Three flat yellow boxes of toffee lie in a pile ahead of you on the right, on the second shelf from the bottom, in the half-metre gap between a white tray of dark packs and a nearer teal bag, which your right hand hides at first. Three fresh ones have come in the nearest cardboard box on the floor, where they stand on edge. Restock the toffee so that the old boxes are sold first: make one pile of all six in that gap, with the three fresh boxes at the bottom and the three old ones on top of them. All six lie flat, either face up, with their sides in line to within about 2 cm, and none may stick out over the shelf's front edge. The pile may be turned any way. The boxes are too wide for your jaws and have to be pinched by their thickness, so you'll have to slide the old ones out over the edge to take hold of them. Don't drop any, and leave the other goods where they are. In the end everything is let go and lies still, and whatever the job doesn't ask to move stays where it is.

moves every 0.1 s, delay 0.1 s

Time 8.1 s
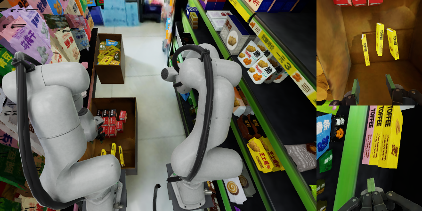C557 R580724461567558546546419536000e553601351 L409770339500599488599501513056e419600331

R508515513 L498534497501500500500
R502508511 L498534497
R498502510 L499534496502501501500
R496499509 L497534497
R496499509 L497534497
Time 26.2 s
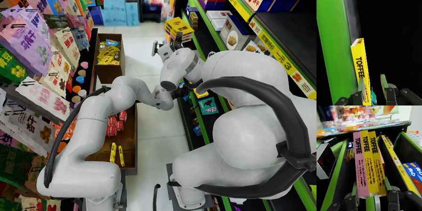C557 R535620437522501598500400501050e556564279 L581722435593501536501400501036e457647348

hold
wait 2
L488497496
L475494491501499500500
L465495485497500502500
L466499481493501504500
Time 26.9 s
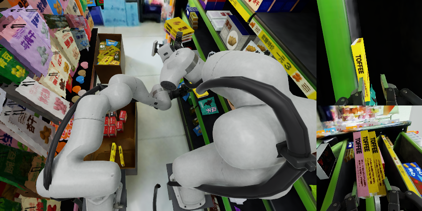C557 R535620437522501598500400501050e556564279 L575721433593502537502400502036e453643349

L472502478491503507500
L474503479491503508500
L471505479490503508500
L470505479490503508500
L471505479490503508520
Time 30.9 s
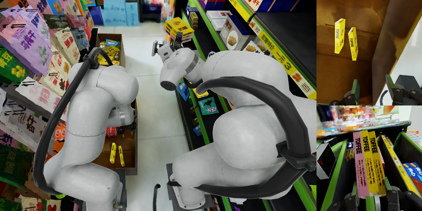C557 R535620437521501598500400501049e556564279 L457771354500597474593510536057e460601334

L483527486504504502500
L485528485504504501500
L487529486503504499500
L488530487503503498500
L489531488503503497500
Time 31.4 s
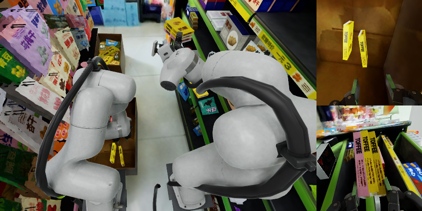C557 R535620437521501598500400501049e556564279 L448783346496598479594510531057e455612341

L492532488503503497500
L494532488503502496500
L493532489503502495500
L495531492503502495500
L497527494502501496500
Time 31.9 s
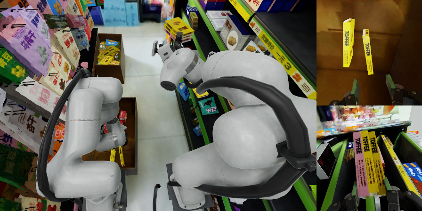C557 R535620437521501598500400501049e556564279 L441800338502599483596503528057e440630348

L501522496502501497500
L502517498
L502515500
L503513501
L504511502
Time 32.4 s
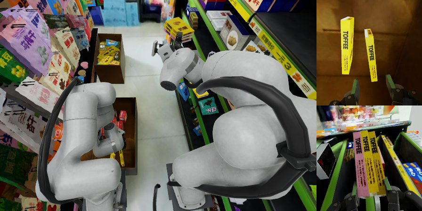C557 R535620437521501598500400501049e556564279 L440809336504599484596501528057e432640348

L503508501
L503507502
L504507503
L505509503
L505509503
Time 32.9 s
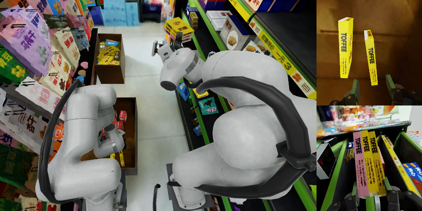C557 R535620437521501598500400501049e556564279 L441812336504599484596501528057e432643349

L505505502
L504502502
L503501501
L503501501
L503501501e505500501
L503501501e505500501
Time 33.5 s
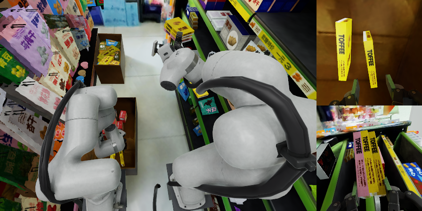C557 R535620437521501598500400501049e556564279 L442813337504599485596500527057e433645349

hold
hold
hold
hold
hold
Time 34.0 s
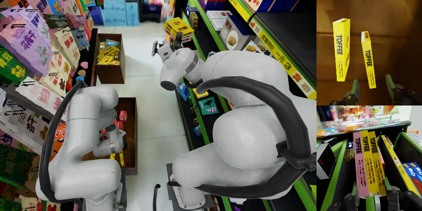C557 R535620437521501598500400501049e556564279 L442813337504599485596500527057e434645349

hold
hold
hold
hold
hold
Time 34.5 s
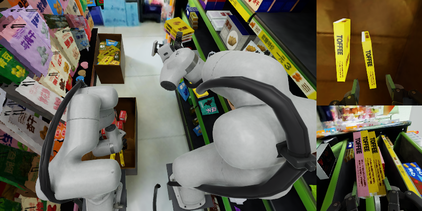C557 R535620437521501598500400501049e556564279 L442813337504599485596500527057e434646349

L500509499
L500519499499500501500
L500526498
L500525499
L500520499
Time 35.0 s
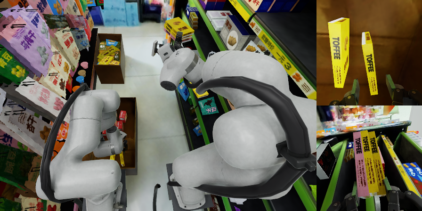C557 R535620437521501598500400501049e556564279 L442821336503599484596501527057e435652349

L500518499
L501517499500500500460
L501517498500500500460
L501510499500500500460
L500505500500500500460
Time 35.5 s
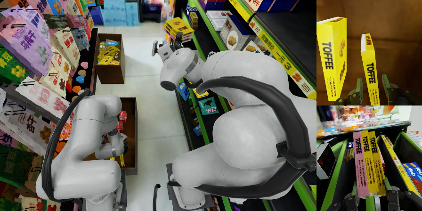C557 R535620437521501598500400501049e556564279 L442829335503599484596501527033e436659348

L500500501500500500467
L500500501500500500478
L500500500499500500483
L500500500500500500483
L500486500500500500483
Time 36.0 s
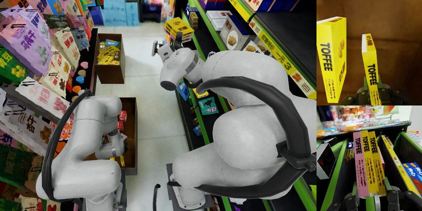C557 R535620437521501598500400501049e556564279 L442829335503599484596501527017e436659348

L500472499
L503453506500501501490
L505445513500502503490
L508443518499503505490
L509445519499503506490
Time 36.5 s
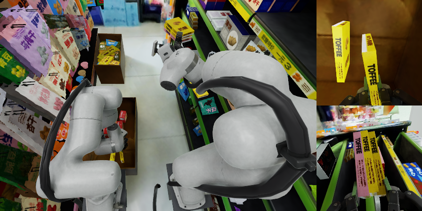C557 R535620437521501598500400501049e556564279 L444807340500599484597504524017e442638348

L511447522499504505490
L511448521499504504490
L512449522499503503490
L513450522499503502490
L516451522498502500490
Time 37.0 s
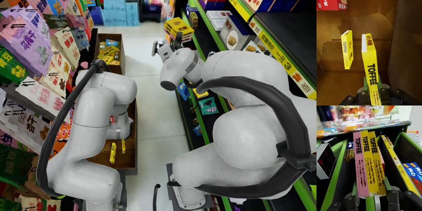C557 R535620437521501598500400501049e556564279 L451780353492598484598510517017e458610339

L516451523498502498490
L519452525498501496490
L520453524498500494490
L524457524498499492490
L528459525498499489490
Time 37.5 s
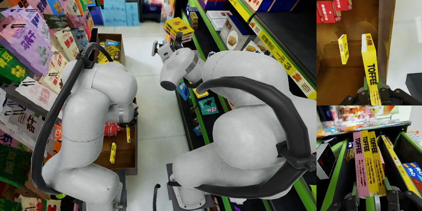C557 R535620437521501598500400501049e556564279 L461758364499598482599504516017e459592327

L528469522498499488490
L526477520499499489490
L526485517499499489490
L527485518499499488490
L527484519500499487490
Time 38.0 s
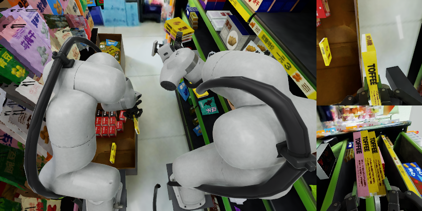C557 R535620437521501598500400501049e556564279 L475744375518596480597486518017e452586323

L526485519500499487490
L529488517500498487490
L529489519501498487490
L528489520502499487490
L529489519502499487490
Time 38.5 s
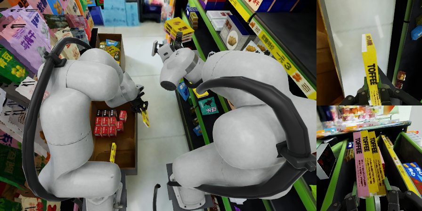C557 R535620437521501598500400501049e556564279 L490737384539590481591465520017e447587325

L529489520502498487490
L529490520502498486490
L529490520503498486490
L529490520503498486490
L530491519503498487490
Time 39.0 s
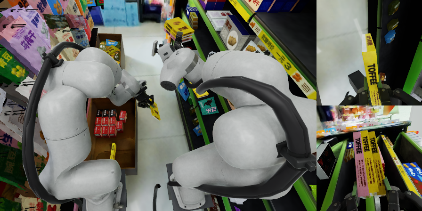C557 R535620437521501598500400501049e556564279 L505731394560579486580444521017e442592329

L530491520503498487490
L529491521504498487490
L529491520504498487490
L529491520504497487490
L530491520504497487490
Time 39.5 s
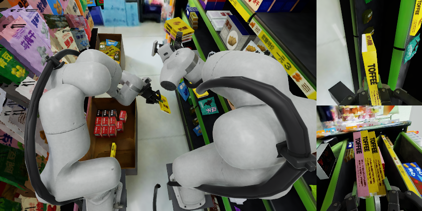C557 R535620437521501598500400501049e556564279 L522726404578563493563425520017e438600336

L530491520505497487490
L529492520505497487490
L529492521505497487490
L529492521505497488490
L529491521505496488490e501524511
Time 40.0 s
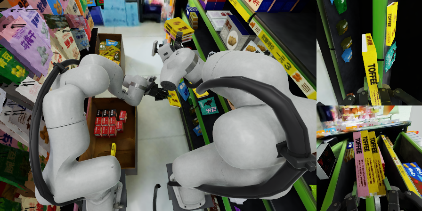C557 R535620437521501598500400501049e556564279 L538722413590544501543411516017e435612342

L529491520505496488490
L530492520505496488490
L530493521505496488490
L529493521506496488490
L530493520506496488490
